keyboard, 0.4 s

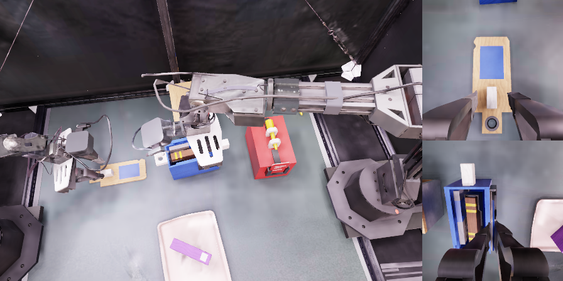R -13 555 250, -2 100 2, 25 3 -97, 3. L -295 671 246, 50 86 9, 17 0 -98, 33. Camera 732, 0 90 44, 100 0 0

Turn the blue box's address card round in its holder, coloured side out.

R> d1 f5 s1 k1 x3
